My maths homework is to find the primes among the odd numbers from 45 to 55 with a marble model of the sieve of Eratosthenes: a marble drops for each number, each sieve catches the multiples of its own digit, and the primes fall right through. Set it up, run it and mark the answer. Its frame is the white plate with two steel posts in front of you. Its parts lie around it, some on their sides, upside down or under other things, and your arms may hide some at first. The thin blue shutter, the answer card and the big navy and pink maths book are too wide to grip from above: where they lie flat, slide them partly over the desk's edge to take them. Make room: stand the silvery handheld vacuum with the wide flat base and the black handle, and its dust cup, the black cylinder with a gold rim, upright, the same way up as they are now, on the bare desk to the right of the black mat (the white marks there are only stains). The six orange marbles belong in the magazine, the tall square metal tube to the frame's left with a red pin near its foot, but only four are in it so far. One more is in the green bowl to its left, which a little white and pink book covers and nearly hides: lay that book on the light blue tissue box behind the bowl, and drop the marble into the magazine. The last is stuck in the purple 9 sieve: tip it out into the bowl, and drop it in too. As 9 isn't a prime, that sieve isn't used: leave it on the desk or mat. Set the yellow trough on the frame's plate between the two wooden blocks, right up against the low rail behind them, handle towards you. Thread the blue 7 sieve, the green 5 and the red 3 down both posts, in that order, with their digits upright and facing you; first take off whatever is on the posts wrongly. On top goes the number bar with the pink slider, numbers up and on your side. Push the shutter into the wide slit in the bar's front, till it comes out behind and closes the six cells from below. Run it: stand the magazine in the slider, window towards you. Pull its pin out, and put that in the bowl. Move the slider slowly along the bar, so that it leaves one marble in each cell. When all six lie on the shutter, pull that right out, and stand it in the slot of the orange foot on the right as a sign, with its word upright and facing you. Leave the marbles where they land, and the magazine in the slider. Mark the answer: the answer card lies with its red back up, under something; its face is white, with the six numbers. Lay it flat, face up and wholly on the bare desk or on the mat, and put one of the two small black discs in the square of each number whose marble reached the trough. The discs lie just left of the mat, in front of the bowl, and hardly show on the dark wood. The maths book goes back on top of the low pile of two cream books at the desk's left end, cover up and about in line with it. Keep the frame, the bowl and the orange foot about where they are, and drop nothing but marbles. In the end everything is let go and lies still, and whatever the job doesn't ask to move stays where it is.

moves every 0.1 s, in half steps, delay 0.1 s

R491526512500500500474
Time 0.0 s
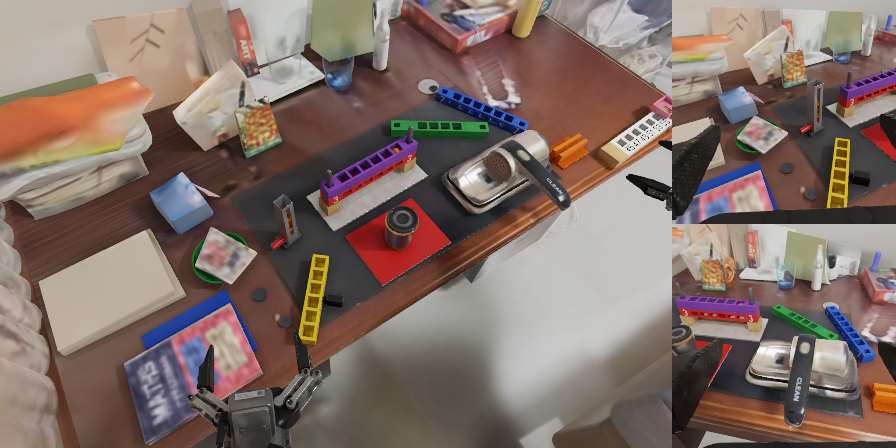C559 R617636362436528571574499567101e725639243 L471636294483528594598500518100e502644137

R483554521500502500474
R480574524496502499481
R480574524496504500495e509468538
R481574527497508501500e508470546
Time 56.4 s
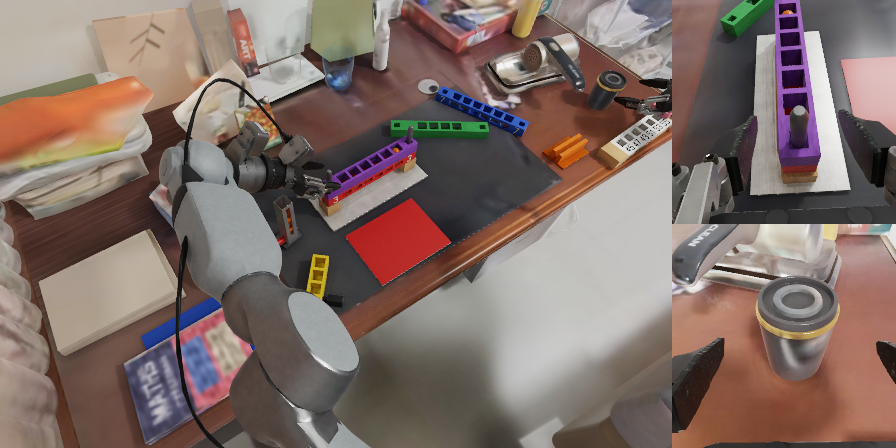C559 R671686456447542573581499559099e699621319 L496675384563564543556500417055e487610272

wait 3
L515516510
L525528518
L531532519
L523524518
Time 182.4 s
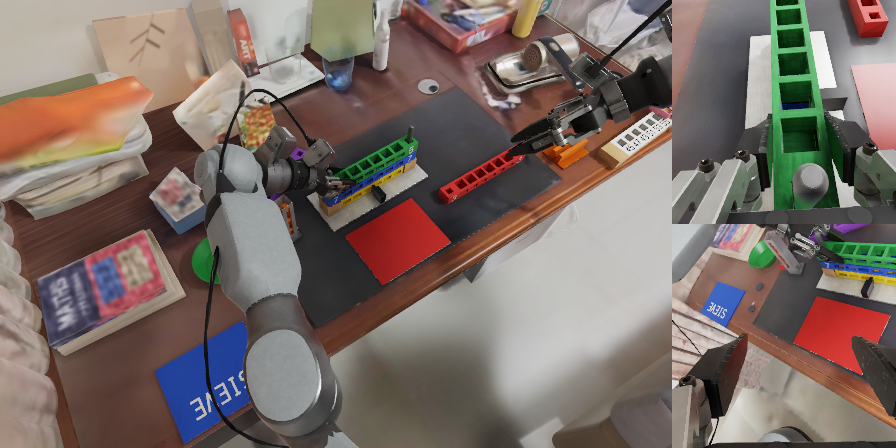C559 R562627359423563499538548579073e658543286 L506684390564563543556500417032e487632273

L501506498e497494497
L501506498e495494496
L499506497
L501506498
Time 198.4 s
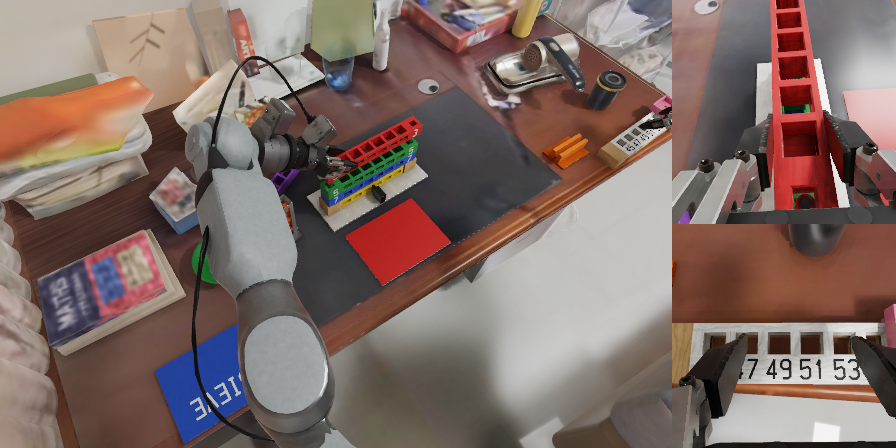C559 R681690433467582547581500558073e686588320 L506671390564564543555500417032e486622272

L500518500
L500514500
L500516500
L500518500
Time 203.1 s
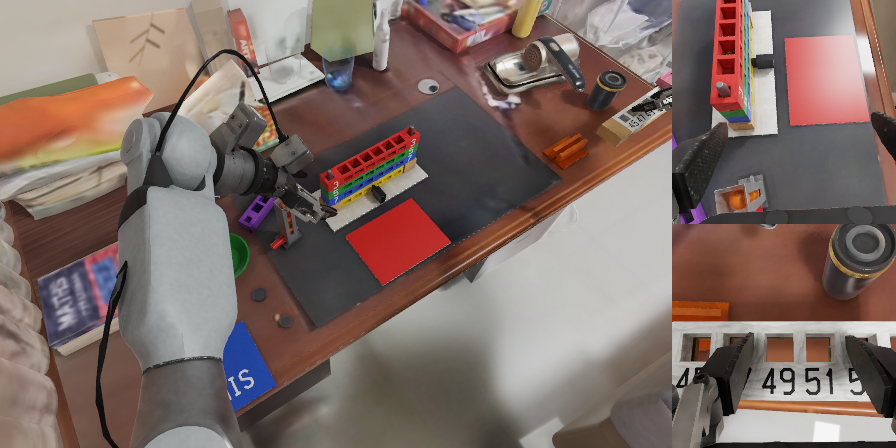C559 R666675432468582547582499558064e682575315 L492656358554578532555496416092e468604245

R442468488 L474496445495502507500e491470458
R428458487 L461496434495500509500
R449470489 L475498454496500505500
R449476489 L479500455496502505500
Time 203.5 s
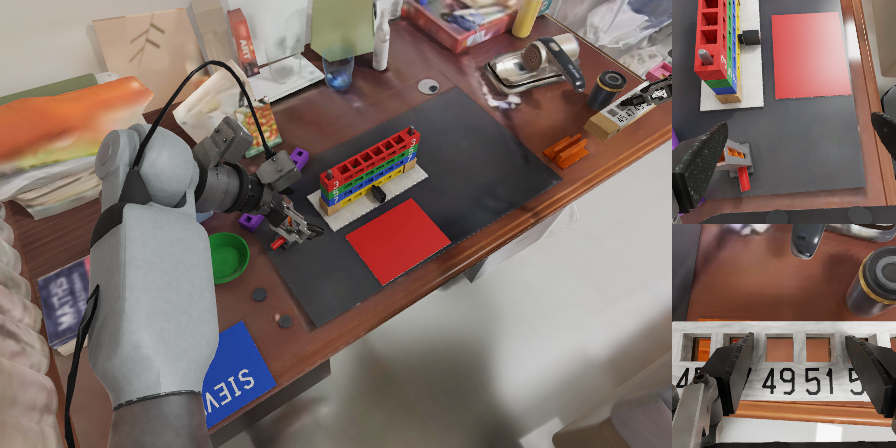C559 R656668430467582547582499558064e680570311 L487655348551581529554496416092e466600237

R440478488 L470504445493502506500
R422470485 L460502437493500506500
R445478487 L474502458
R447482488 L473506459499502504500e499480470
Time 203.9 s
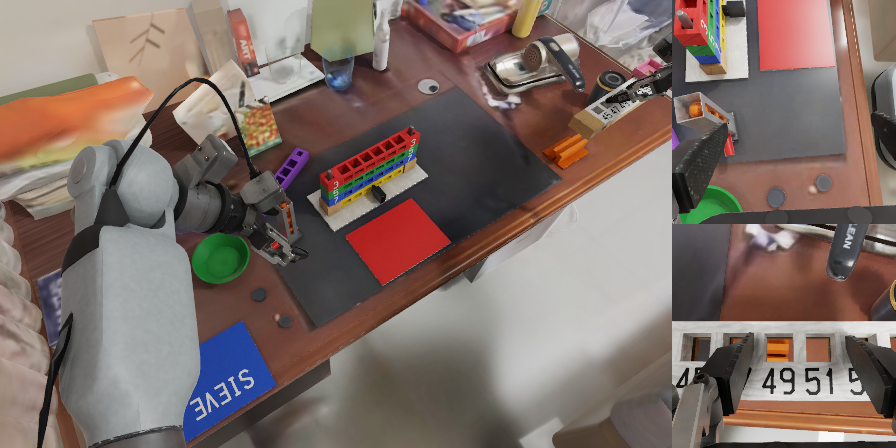C559 R645664427467582547582499558064e677565309 L480655337548584526554495416092e464599230

R439482487 L466512448495502507500e499478465
R420474484 L453514439493498508500
R445482487 L472508457
R447486488500500500490 L472512461497502503500
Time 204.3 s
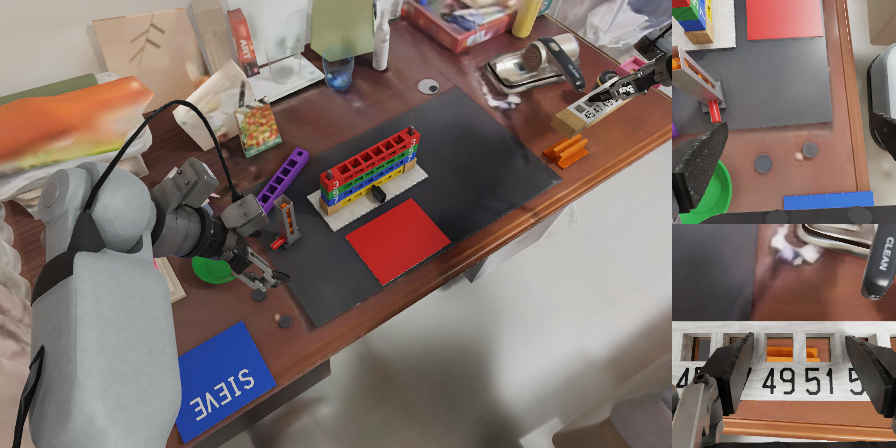C559 R633661425467582547582499558064e673561308 L473657328545587523554494416092e464596224

R439486487e464478494 L466520455495502507500
R418478483e457474494 L455524446493500506500
R447486488 L470516461
R447492486 L468520462496500505500
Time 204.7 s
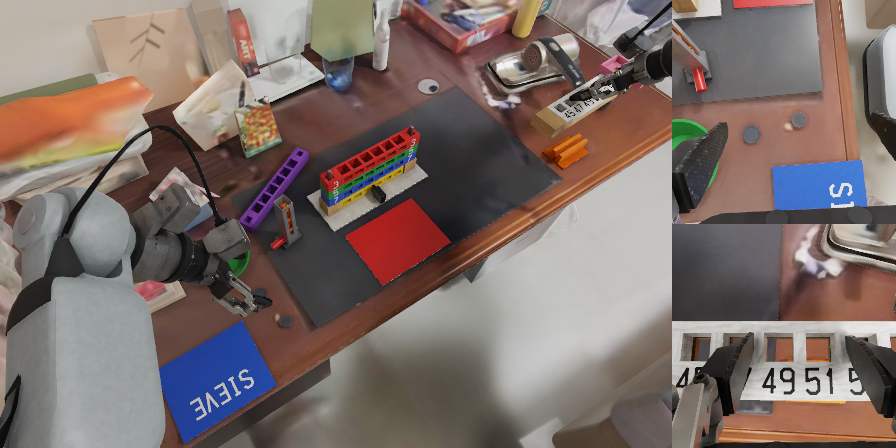C559 R622658422468582547582499557064e667558306 L467661319542589520553494415092e464594219

R437490486 L463526458495500507500
R419486481 L457534451493500506500
R445492487 L471522465496500505500
R447494486e460486497 L469528469496500505500
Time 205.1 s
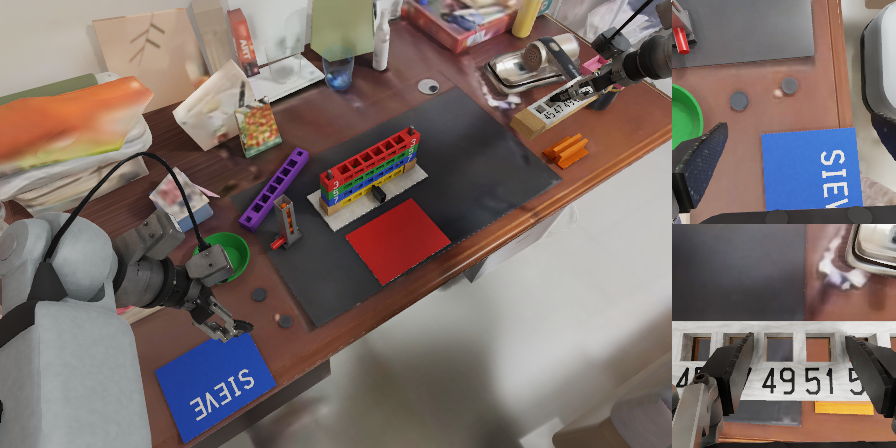C559 R610656420468582547582499557064e662555306 L459666311538591516553493415092e464593216

R437494486e454484497 L463536468495500507500
R425492484 L457548462493500506500e501496496
R447496488 L470534473e504488500
R447496486 L467536479494498504500
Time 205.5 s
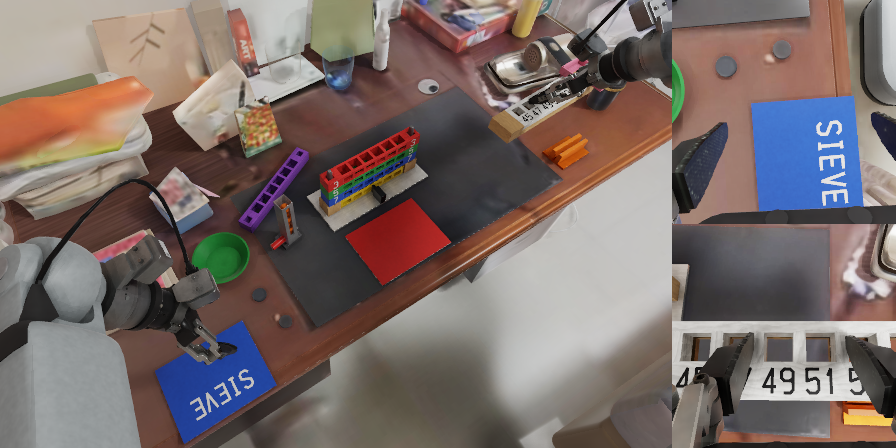C559 R598655417468582547582499557064e654553305 L452673305535593513552492415092e463593214

R437496486 L464546482495500507500
R420494480 L460560476493500508500
R445496487 L473542481494498504500
R447498488e498506510 L474544490496498505500
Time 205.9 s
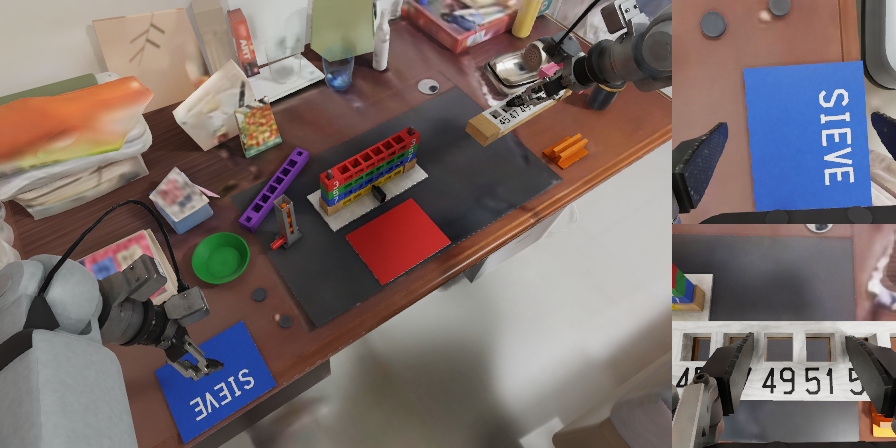C559 R586654414468582547582499557064e648551305 L446682301531595509553491415092e463594216

R439498487e501510515 L472556495496500505500e502502527
R417492483 L469570490493500506500e501506535
R442492488 L476550491493500506500
R444496489e496512516 L490522494
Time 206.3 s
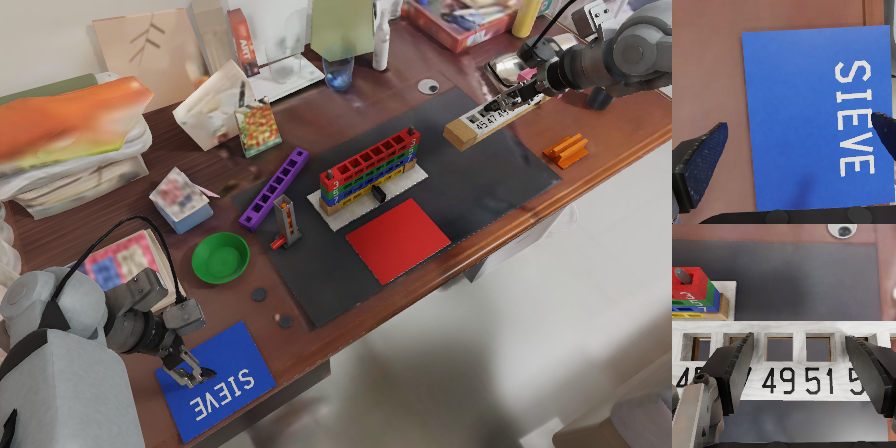C559 R575654411468582547582499557064e646553307 L440693299527596507553491416092e463595220

R437498491e499518523 L497504501
R417496483499500504490
R440494488 Le507486509
R444496489e498520523 Le508482512
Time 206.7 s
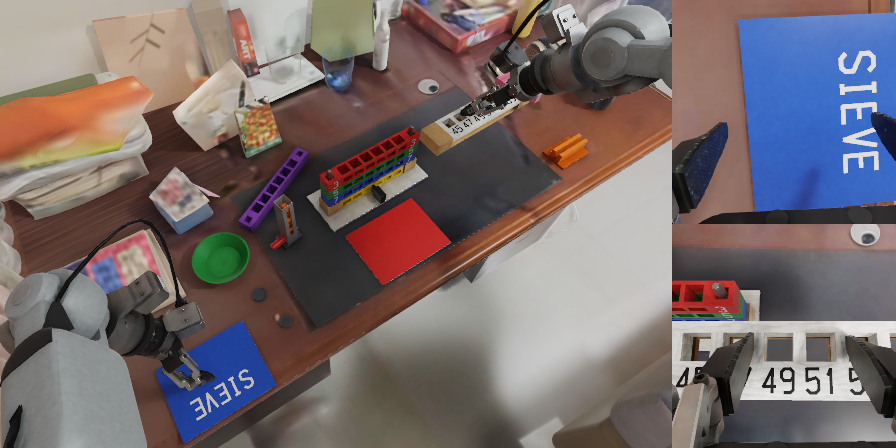C559 R563654408468582547582500557064e643555310 L440694299527596506553490416092e464595221

R437498491e502528533 L496498499
R417500483
R439498487
R443498491e494526528
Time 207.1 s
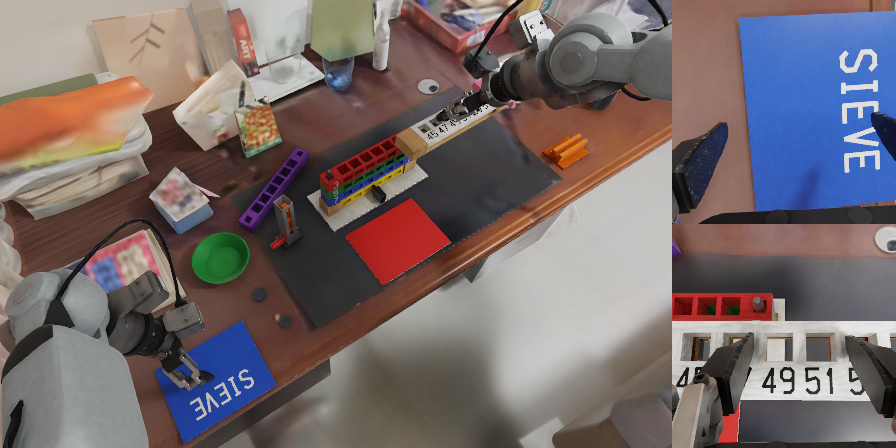C559 R551654406468582547582499557064e640558314 L439694299526596506553490416092e465593223

R439498491e494536536 Le506486507
R417502481 Le509482510
R440500488 L497500497
R443502491e485534528 L497500497
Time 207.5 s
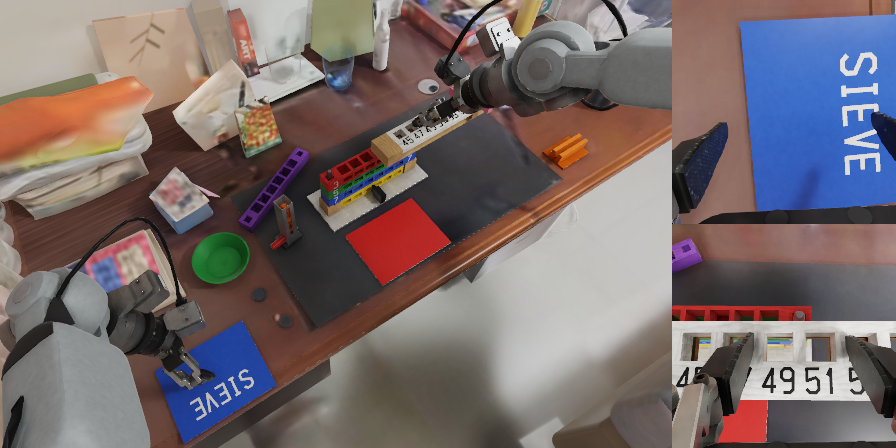C559 R539655403468582547582499557064e636563319 L440694299527596506553490416092e465591224

R438504493e484544537
R422510480
R443504486
R457504494e486536525 Le509486510
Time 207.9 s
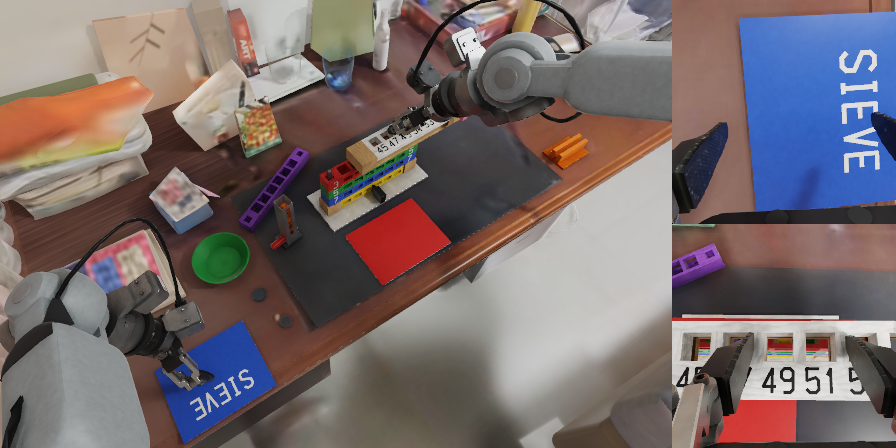C559 R528657400468582547582499557064e631569323 L439694299526596506553490416092e466591224

R462506498e494546532 Le510484513
R459510490 L497502497
R466506493
R475502499e494536521
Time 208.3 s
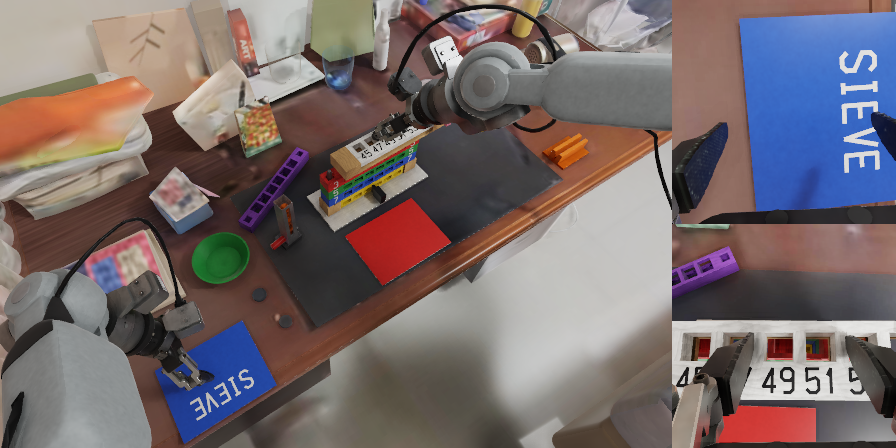C559 R521659399468582547582499557064e628575327 L439694299526596506553490416092e467589226

R481502499e502544527
R482504497
R482500497 Le508486512
R485498501e496532516 Le510486513
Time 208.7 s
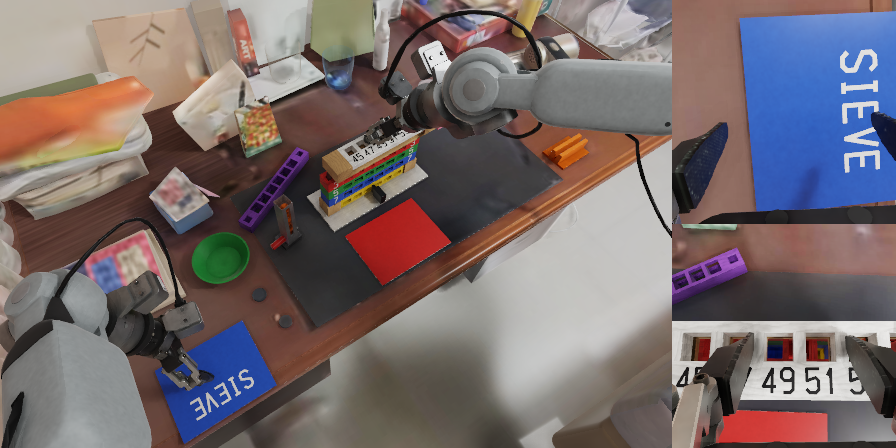C559 R517660398468582547582499557064e627581330 L440694299527596506553491416092e467589226

R484500498e499538519 L498500495
R486502497
R493498502
R499496504e500510504
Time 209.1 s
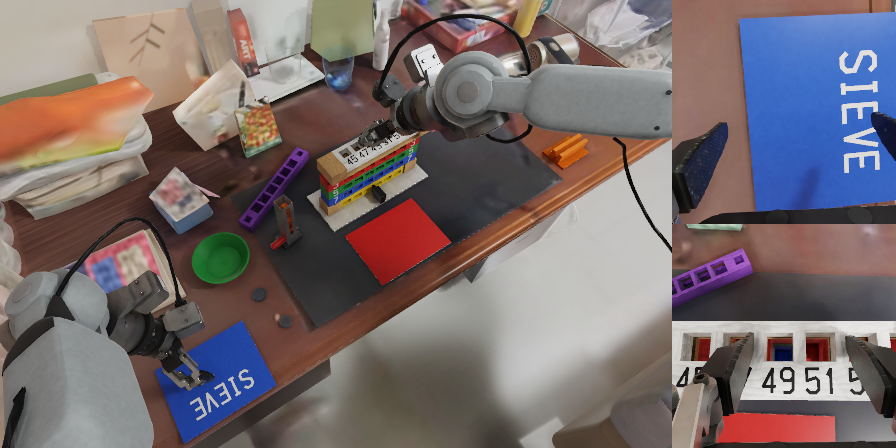C559 R515661397468582547582499557064e626585332 L439694299526596506553491416092e468587228

R499496504
hold
R499496502
R500496504
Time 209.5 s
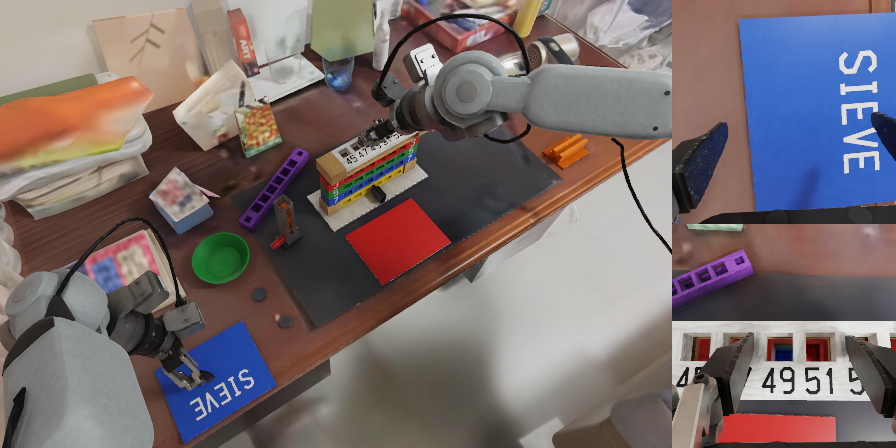C559 R515661397468582547582499557064e626586333 L440694299526596506553490416092e468587228

R500496504
R500496504
R500496504
R500496504
R499498502
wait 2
R497504501
R496508505497500501490
R497514503
R497516501e502528511
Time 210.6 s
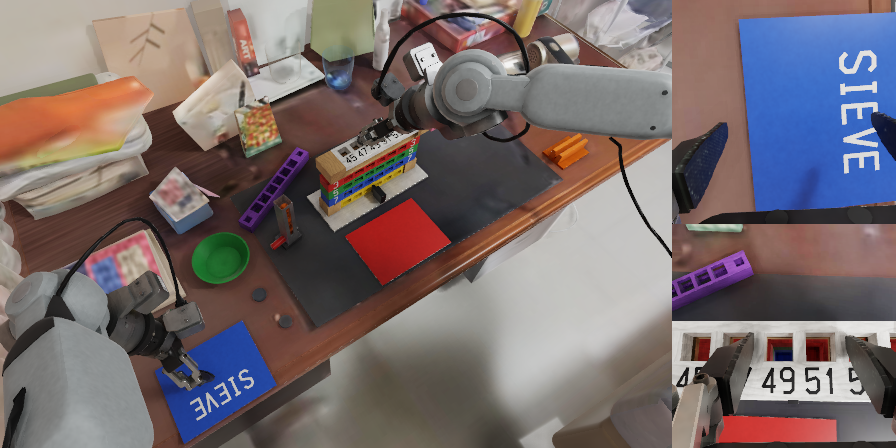C559 R514661398468582546582500557064e626587333 L440694299526596506553490416092e468587228

R498520499e503532514
R500522496
R500514496
R499512497
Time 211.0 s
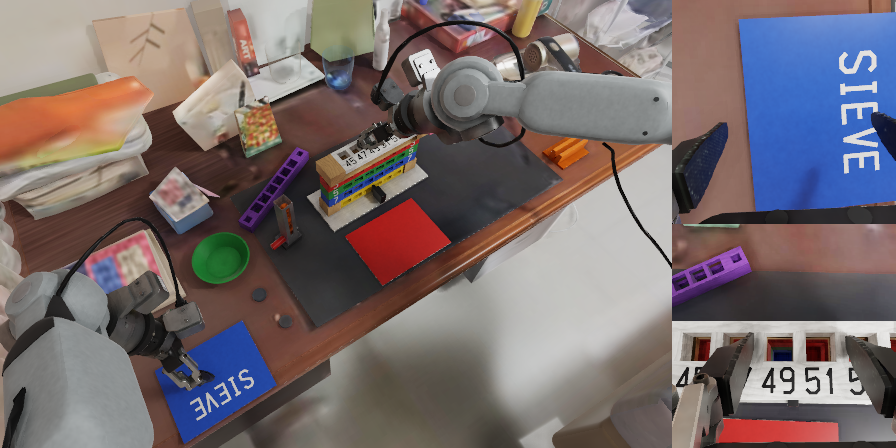C559 R514664399468582546582500557064e627591335 L440694299526596506553490416092e468587228

R499516497
R499518497e501522509
R499520497e501524509
R501524498
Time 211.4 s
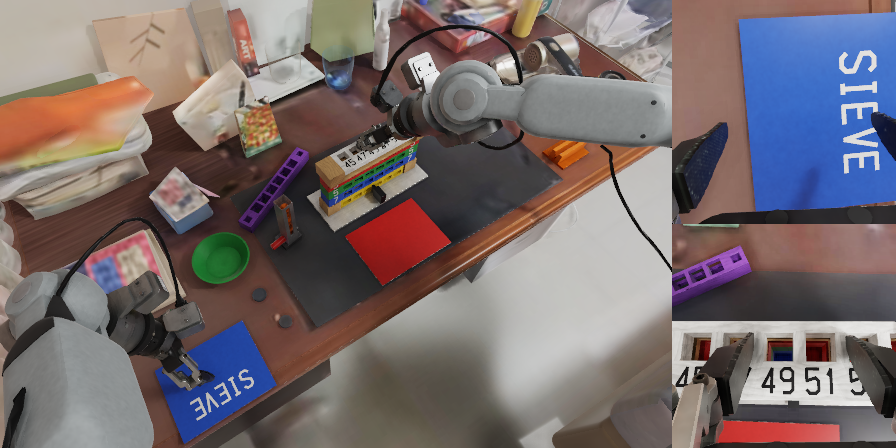C559 R514666399467582547582500557065e627593336 L440694299526596506553490416092e468587228

R501514498
R501504498
R501504498
R501504498
R501504498
R501504498
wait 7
R501502498501500498514 L497530501
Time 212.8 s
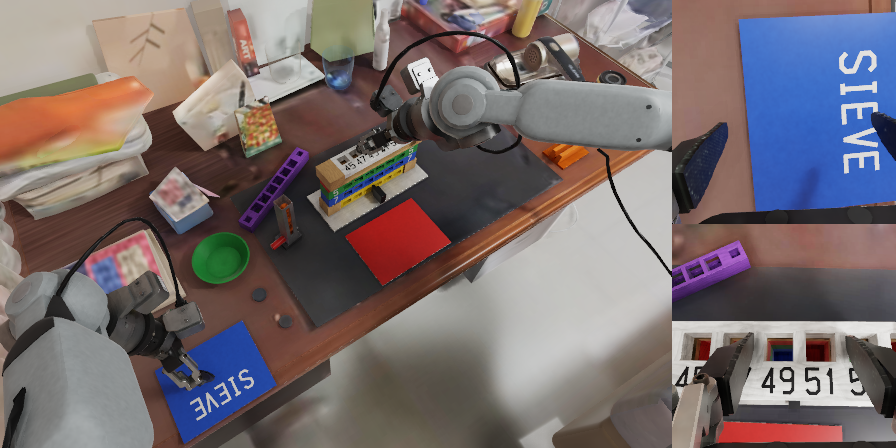C559 R514668399467582546582501557065e627594336 L440694299526596506553490416092e468588228

R501502498501500498512 L497560501
R500502500500500500510 L499556497
R505476491 L500534500
R514456482 L498520506
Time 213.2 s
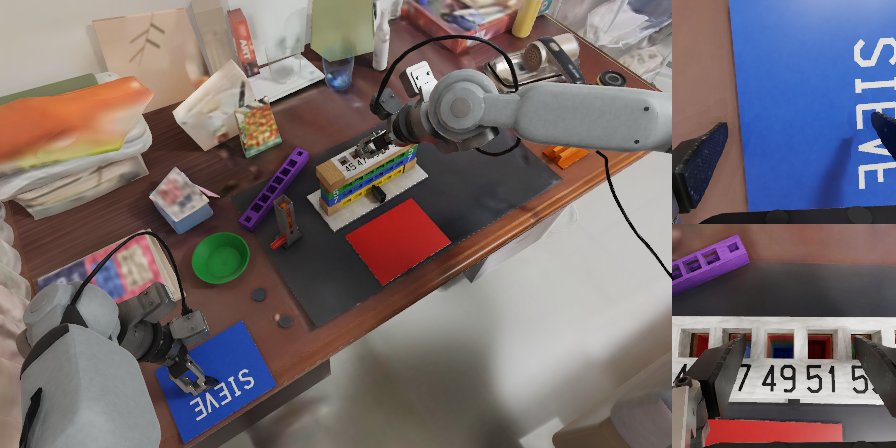C559 R515669398468583546582500557075e627594336 L439703299527596506553490416092e467591229

R513440477 L507512494
R511442476 L513504484
R506458485 L512502481
R500476496e507506503 L512502479
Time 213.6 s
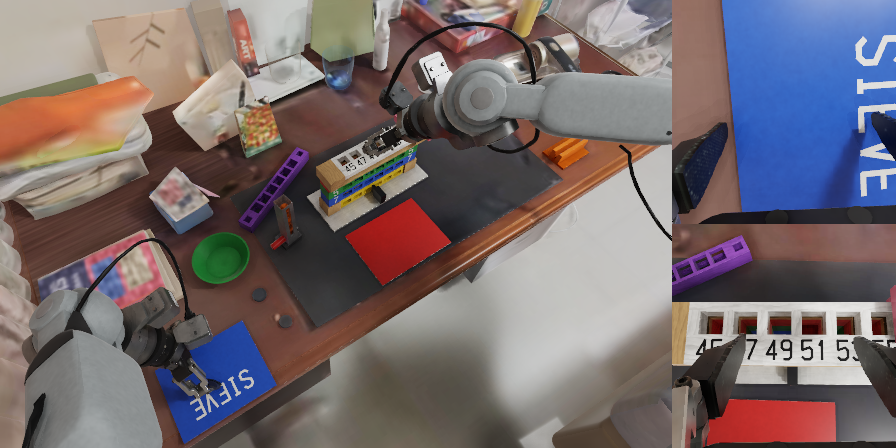C559 R518661393468583546582500557075e631591336 L440705298526596506553491416092e466591228

R498488499e504512506 L516502476
R497494501 L512502481
R499492502 L511502483
R499490504 L511502483
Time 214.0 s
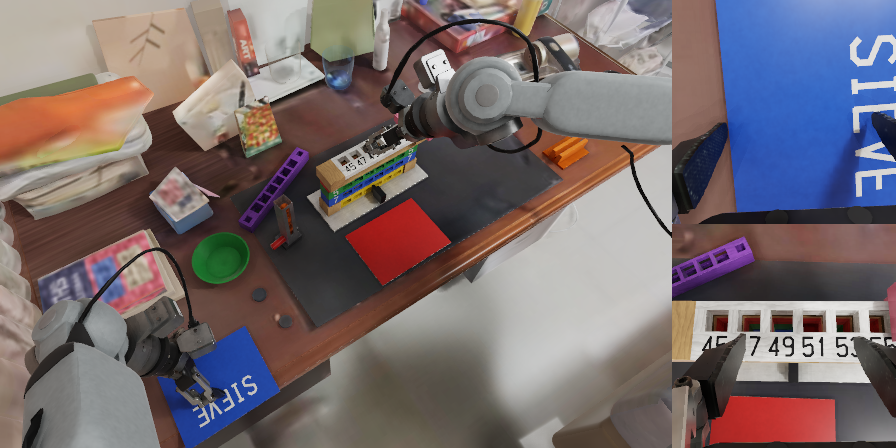C559 R518660393468583546582500557075e632592336 L442705294526596506553491416093e466589224

R499490504 L512502481
R497490503 L509502488
R497490503 L507502488
R497490503 L508502486
